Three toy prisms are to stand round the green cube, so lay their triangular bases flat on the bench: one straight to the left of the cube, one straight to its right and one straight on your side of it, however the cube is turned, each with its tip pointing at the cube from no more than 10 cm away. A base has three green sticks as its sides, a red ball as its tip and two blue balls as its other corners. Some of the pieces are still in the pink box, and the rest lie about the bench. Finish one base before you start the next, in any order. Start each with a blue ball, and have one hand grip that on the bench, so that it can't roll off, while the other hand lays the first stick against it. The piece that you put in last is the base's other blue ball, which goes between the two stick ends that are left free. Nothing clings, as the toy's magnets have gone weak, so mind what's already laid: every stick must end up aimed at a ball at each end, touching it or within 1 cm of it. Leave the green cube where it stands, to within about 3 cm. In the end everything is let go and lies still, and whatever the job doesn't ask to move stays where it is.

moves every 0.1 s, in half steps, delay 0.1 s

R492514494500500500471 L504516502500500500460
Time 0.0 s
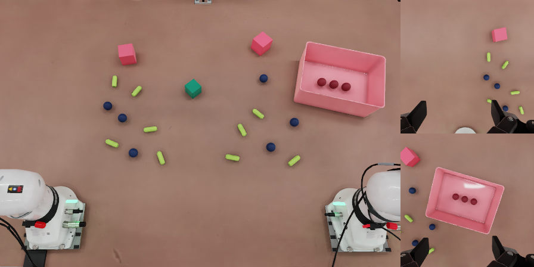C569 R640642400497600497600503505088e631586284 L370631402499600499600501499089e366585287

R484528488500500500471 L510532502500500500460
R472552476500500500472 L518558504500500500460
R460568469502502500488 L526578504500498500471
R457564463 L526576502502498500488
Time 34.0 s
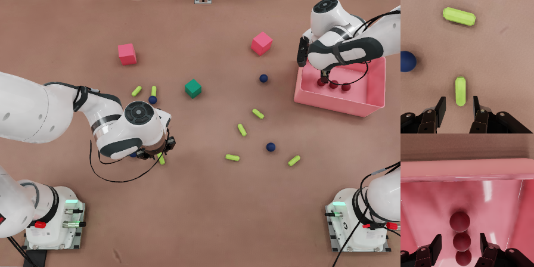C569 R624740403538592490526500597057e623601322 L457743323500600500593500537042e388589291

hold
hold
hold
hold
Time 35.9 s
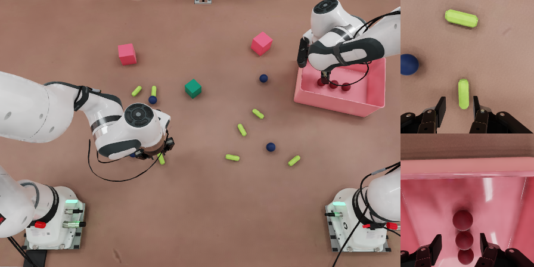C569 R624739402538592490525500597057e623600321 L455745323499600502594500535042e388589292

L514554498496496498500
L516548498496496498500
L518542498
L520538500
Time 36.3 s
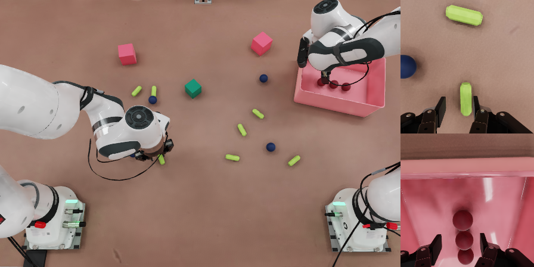C569 R624739402538592490525501597057e623600321 L454749323499600501593501535042e391591296

L520534502
L522530502
L520528502
L520526502
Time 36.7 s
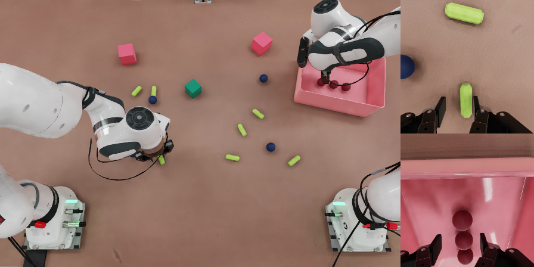C569 R624739402538592490525500597057e623600321 L454750323499600501593501536042e392591297

L520526502
L520526502
L516526500498498498460
L510522496498498498460
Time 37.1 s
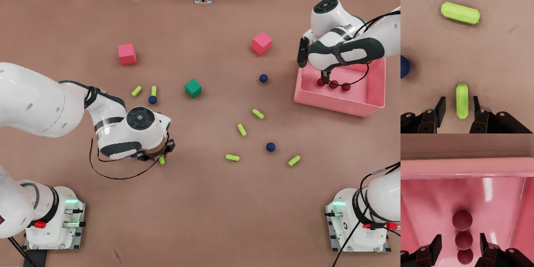C569 R624739402538592490525500597057e623600321 L456751323500600501593500536042e393592298

L504516496498498500460
L500506498498500500475
L498502498498500500483
L496502498498500500483
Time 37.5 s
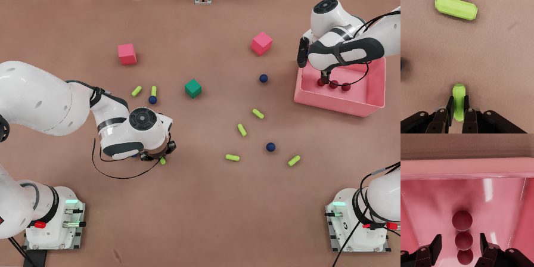C569 R624739402538592490525501597057e623600321 L457753323500600500593500537017e395593300

L496502498498500500483
L496502498
L496502498
L496502498
L496502498
L496484498
L496464498
L496434514498510500490
L496404532500522502490
L493402562504536502490
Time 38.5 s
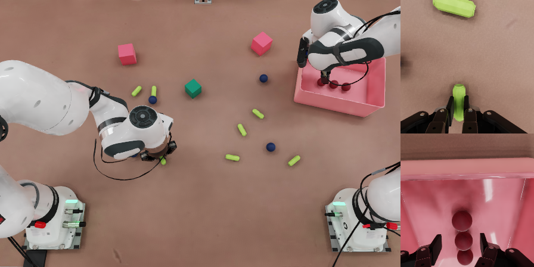C569 R624739402538592490525501597057e623601322 L458752323501600498594500535017e394593300

L489408582506546500490
L487432588504552500490
L487454586502554500490
L491468586500554502490
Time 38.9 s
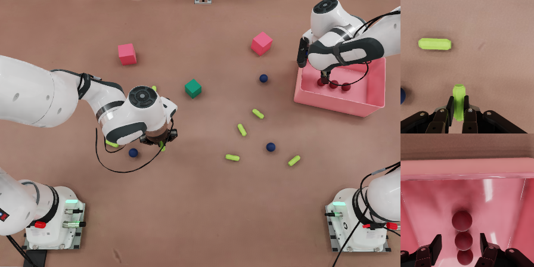C569 R624739402538592490525501597057e623601322 L459743335501600500599499513017e389591298

L495476586500554502490
L499484588500556502490
L501490592500558502490
L501492594500558504490
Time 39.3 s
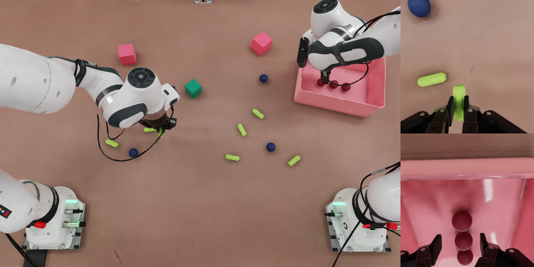C569 R624739402538592490525501597057e623601322 L458740348502600500599498485017e388592302

L501492596500558504490
L501490596500558504490
L501490596500558504490
L501488596502560504490
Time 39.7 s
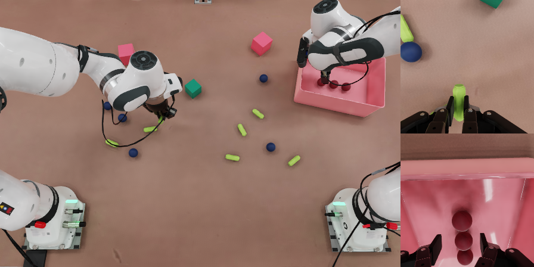C569 R624739402538592490525501597057e623601322 L458741361501600499591498458017e389595309

L503486596502560502490
L503486596502560502490
L503486596500558504490
L503490590500556504490
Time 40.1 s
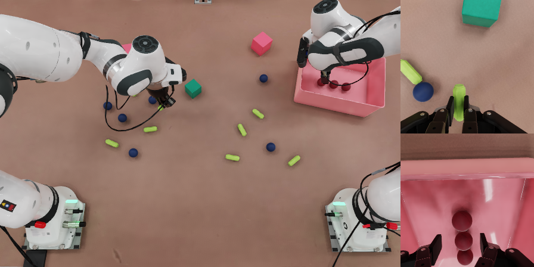C569 R624739402538592490525501597057e623601322 L458742375502600499575498434017e390599317

L505496584500552504490
L505506572500546502490
L503516560500540502490
L501524540500528502490
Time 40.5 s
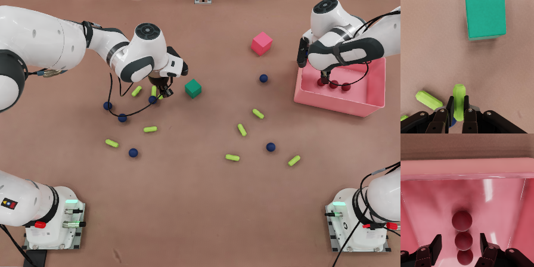C569 R624739402538592490525501597057e623601322 L458744387501600499557499418017e390604324

L500524524500518502490
L502514514502512502490
L500506510504508502490
L498500508504506500490
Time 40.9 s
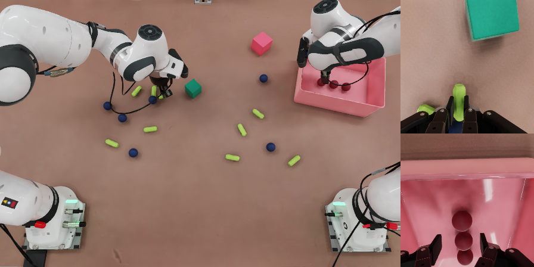C569 R624739402538592490525501597057e623601322 L458751390500600497550498413017e391608329

L498494508504506500490
L496492508504504500490
L494492506506506500490
L496488508506506500490
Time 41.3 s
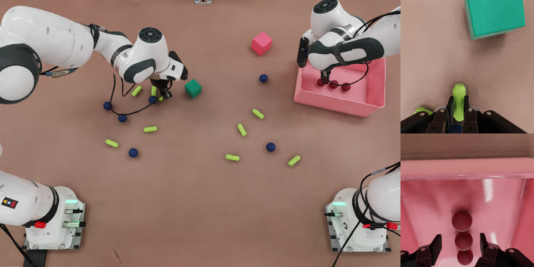C569 R624739402538592490525501597057e623601322 L457753389500600497549497413017e391610331

L494490506506504500490
L492494502
L492496500
L490498498
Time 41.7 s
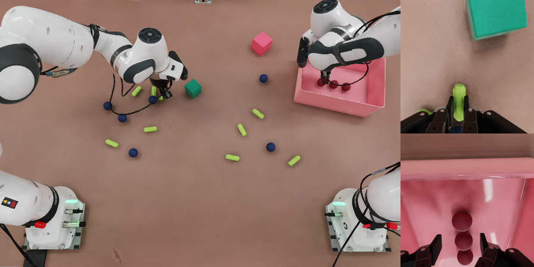C569 R624739402538592490525501597057e623601322 L457754390500600498549498413017e391610331

L490498498
L490498498
L490498498
L490498498
L490498498
L490498498
L490498498
L490498498
R500514500 L490494498
R500528502 L490492498
R500540502 L490492498
R498550504 L490492498
R498550508 L490492498
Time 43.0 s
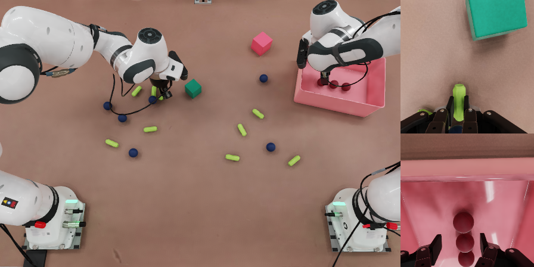C569 R624741402538592489525502597057e623601323 L458754390501600498549498413017e391610331

R500546510 L490492498
R502538514 L490492498
R502530516506502498500 L490492498
R502526518506502496500 L490494498
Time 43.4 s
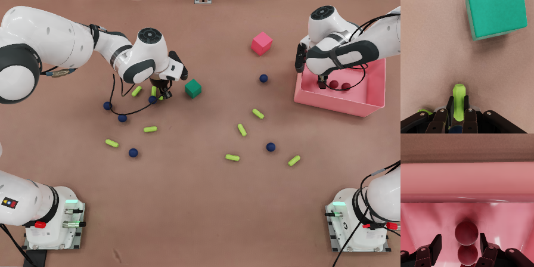C569 R623747400536592487525504597057e623603325 L458754390501600498549498413017e391610331

R502522518508500496500 L490496498
R502518518508500496500 L490500498
R502516516506500496500 L490502498
R502512514506500496500 L490502498
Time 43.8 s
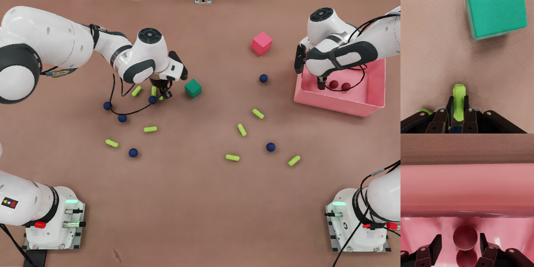C569 R623748401536592488525503597057e623604326 L458754390501600498549498413017e391610331

R502512514506500496500 L490502498
R502512514506500496500 L490502498
R500510512 L490502498
R500508508504500498460 L490502498502504502518
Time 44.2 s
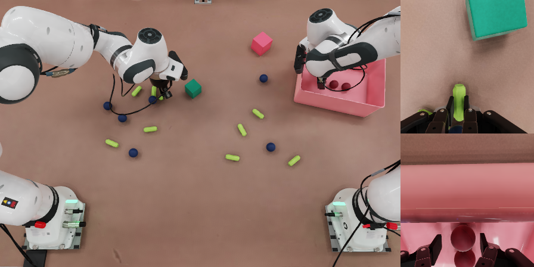C569 R624749402537592489525501597057e623605327 L458754390501600498549498413017e391610331

R498504506502500500460 L490502498502504502518
R498500502500500500460 L490502498502504502518
R500498500500500500460 L492500500504504502511
R500496500500500500465 L498490502
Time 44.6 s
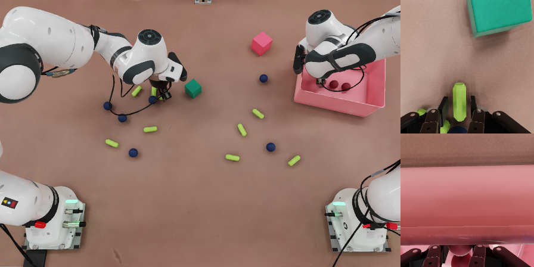C569 R623750403538592490525500597035e623605328 L456755390500600498549498413035e391610331

R500500500 L500500500500500500500
hold
R500500500500500500514
hold
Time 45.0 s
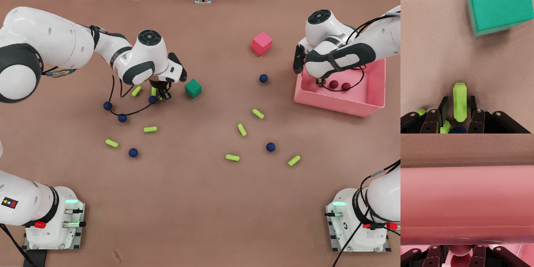C569 R623750403538592490525500597035e623606328 L456756390500600498548498412035e391611332

hold
R500500500500500500496
R500500500500500500486
R500500498500500500487
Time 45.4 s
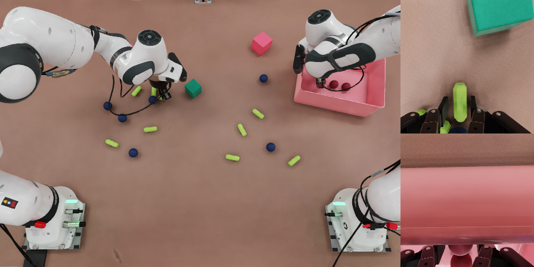C569 R623750403538592490525500597042e623606328 L456756390500600498548498412035e391611332

hold
hold
R500500498500500500464 L500482500
R500500498500500500464 L500462500
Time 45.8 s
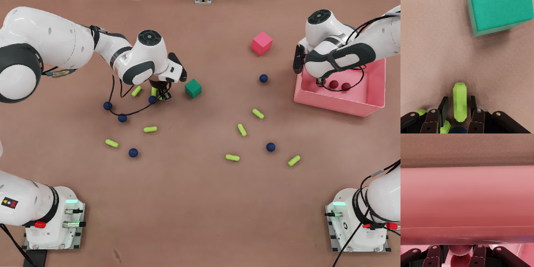C569 R623750403538592490525500597035e623606328 L456756390500600498548498412035e391611332

R500500498500500500464 L494434494500492500500
L490406488498486500500
L488396484498482500500
R500482498 L473396466498468502500
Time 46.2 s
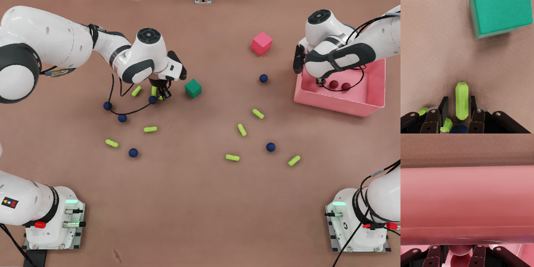C569 R623750403538592490525500597035e623605328 L456753391500600498550498413035e391609330

R500464498 L461408451496456504500
R498434498 L455428439496452504500
R498406498 L453444437496452504500
R496396494 L457456443496458502500
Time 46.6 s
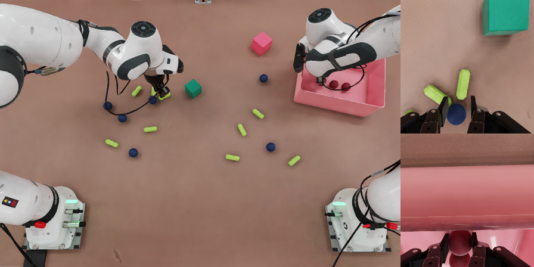C569 R624748404538592491525499597035e623604326 L453745388500600498565499424035e388603325

R486388488496496504490 L461462451496460502500
R478388482494494506490 L463464457498460500500
R474388478492492508490 L465464459498460500500
R478412478492492506490 L473462466500468500500
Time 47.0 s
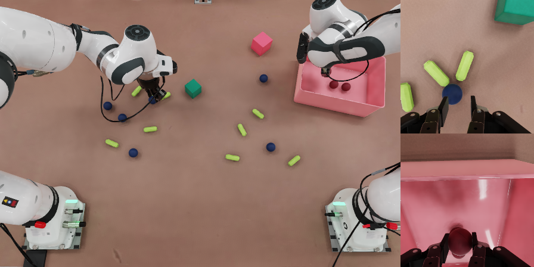C569 R623733406540592493524497597035e623599320 L448744382498600496578499437035e387600320

R468418478492488508490 L473462464500468500500
R454420479492484510490 L475462464500466500500
R442416477490482512490 L473462460500462500500
R452430479492486510490 L477462466502470500500
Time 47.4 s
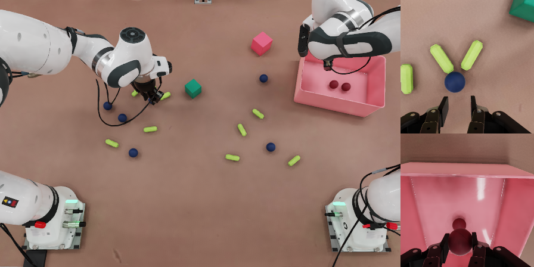C569 R619722405539592494519498598035e623595313 L445744378498600495586499450035e386598318

R438444479492480510490 L475462464502468500500
R424460479490474512490 L475462462502466500500
R408468479490468512490 L473464458502462500500
R398480480490466512490 L471464456502460500500
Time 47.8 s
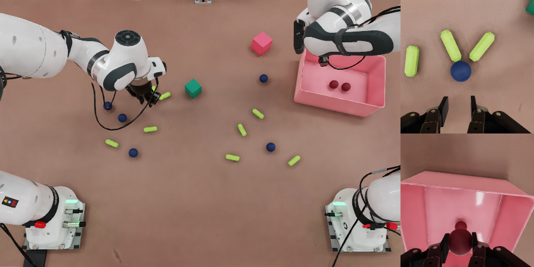C569 R610716405536593497509499600035e621593309 L441743375498600494593500463035e385597315

R396488482490464512490 L469464456502460500500
R396494484490464514490 L469462454502458500500
R426496487492474512490 L477462464502470500500
R426502491492474512490 L477462464502470500500
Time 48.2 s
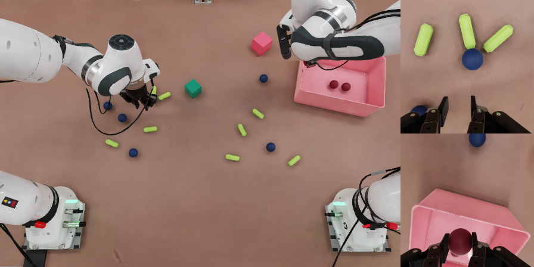C569 R595715403534594501493501600035e619593308 L437743371497600493598501480035e384595312

R420506495492472512490 L477464464502466500500
R404510495492466512490 L475466460502462502500
R422510495492474510490 L479466466502470500500
R418510497492474510490 L479466464502470500500
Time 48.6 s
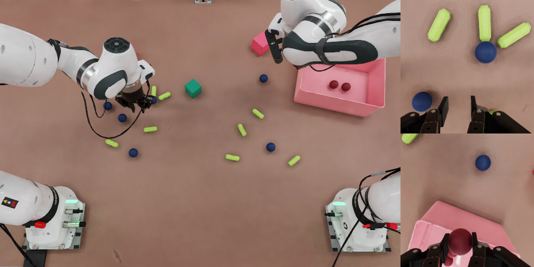C569 R585716402531595505480501598035e617594308 L434743367497600493600503494035e383593309

R414512499494470510490 L477464464502466500500
R402512502494466510490 L475466460502462500500
R424510501494472508490 L481466466502470500500
R422510501494472506490 L479466466502470500500
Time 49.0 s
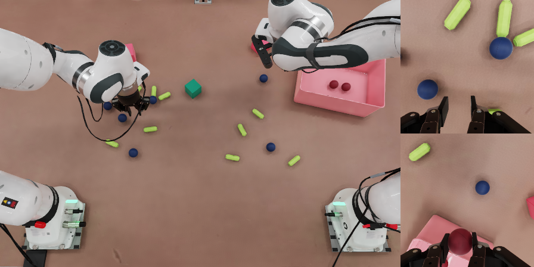C569 R573717401527596508467501595035e615595310 L431743364497600492600504509035e382592306

R420510505496468506490 L477466464502466500500
R408510507498464506490 L475466460502462500500
R428508507498472504490 L479466466502470500500
R424510507498470504490 L479466466504470500500
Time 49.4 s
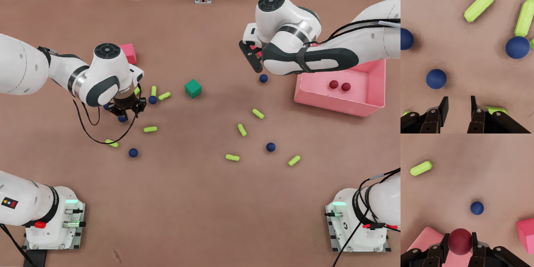C569 R562719401524597511455501589035e612596312 L428742361496600491597506523035e381590304

R420510507498468504490 L477466464504466500500
R408510509498462504490 L475468460504462502500
R428508507498470502490 L479468466502472500500
R424508507498470502490 L479468466502470500500
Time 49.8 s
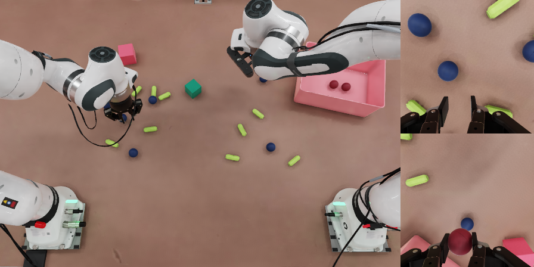C569 R551721400521597514444500583035e609599314 L425742357496599491593507536035e380589300

R418510509500468502490 L479468466502466500500
R406510509500464502490 L475468462504462502500
R426508507498472502490 L479468466504470500500
R422510507498470502490 L479468466504470500500
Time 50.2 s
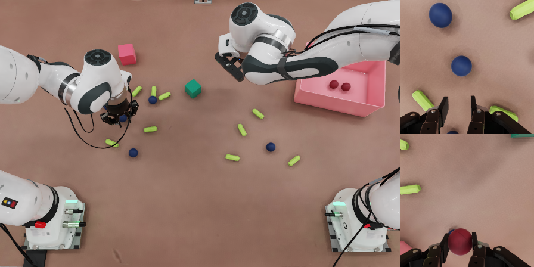C569 R540722400518597518433499574035e606601317 L422742354495599490587509549035e379588298

R418510509500468502490 L477468464504466500500
R406510509502462502490 L473470460504462502500
R426508507500472502490 L480470468504470500500
R422508505500470500490 L480470468504470500500
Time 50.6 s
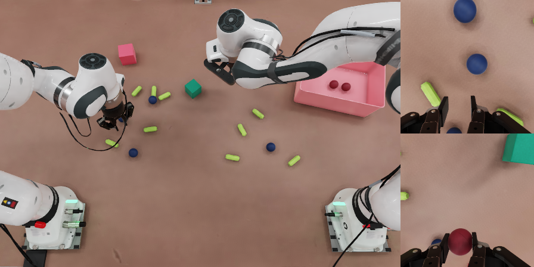C569 R528724400515596522423497564035e602605320 L419742350495599489578511561035e377587294

R418508507500468500490 L479470466504468500500
R406508509502464500490 L475470464504462502500
R426506507500472500490 L480472470504470500500
R422508507500472500490 L478472468504470500500
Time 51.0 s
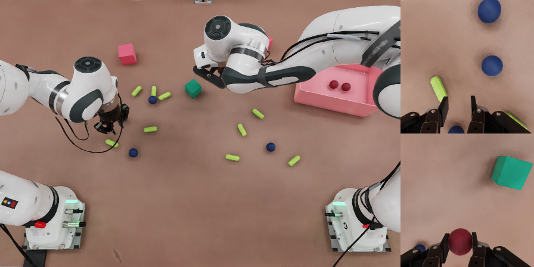C569 R517726399512596526415496553035e598609322 L416741347495599489569512571035e376587291

R416510509502468498490 L475472466504466500500
R406510509502464498490 L471474462504462502500
R426508507500472498490 L478474470504470502500
R422508507500472498490 L480478472504472502500
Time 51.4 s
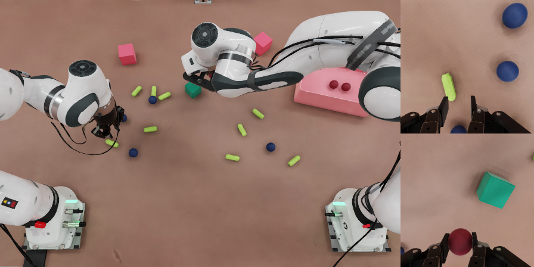C569 R506727399509595529409496541035e593613323 L413741343495599488558513580035e375586287

R418508509502470496490 L480482472504472500500
R408508509504466496490 L478486470504468500500
R428506509502474496490 L482484476504476500500
R426510507502472496490 L486490482506480500500
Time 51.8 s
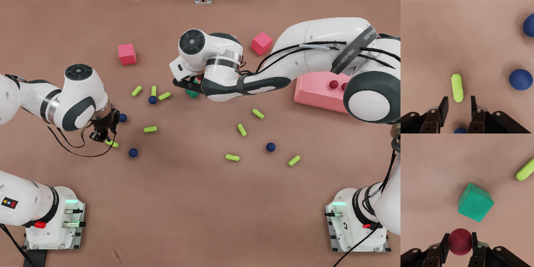C569 R494729399505594533404495528035e587619325 L410742340494599487548514587035e374586285

R424512509502470494490 L488496486506484500500
R414514511504466492490 L490504488506484500500
R432512509502474494490 L490502488504488500500
R430524509504476494490 L494498492502490498500
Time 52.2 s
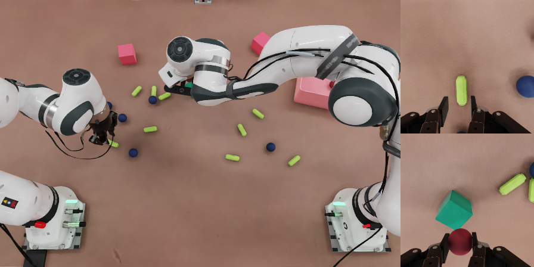C569 R483731398502593536401496515035e582625326 L409744339494599488543513590035e374586285

R430534511504476494490 L496494494502492498500
R440532513504478494490 L500492496502494498500
R448542511502480494490 L500492496500494498500
R458546513502484494490 L500490496500494498500
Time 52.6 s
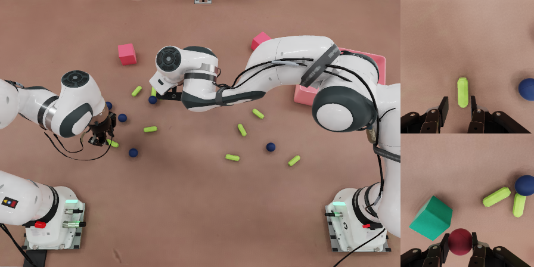C569 R474737397499592538400498504035e576633326 L408744338495599489542513590035e374586285

R472534514502488494490 L498490496
R482534514500492496490 L498490496
R488530514500494496490 L496490498
R494520512 L496490498
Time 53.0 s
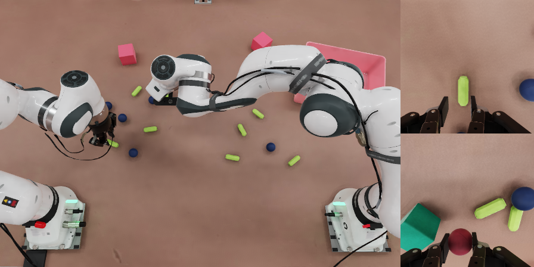C569 R470744397499592539400499500035e572640326 L409744338496599488539513591035e375586285

R494516510 L496490498
R494514508 L496492498
R494510508 L496496498
R494510506
